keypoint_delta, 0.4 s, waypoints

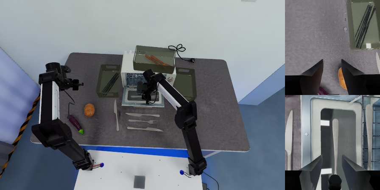R 24 860 518, -34 93 11, 5 -10 99, 36. L -391 735 503, 2 88 47, 100 0 -4, 34. Camera 939, 2 85 52, 100 -2 0

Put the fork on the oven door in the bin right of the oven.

R497508505506502495504500504 L500500500504500500495500500
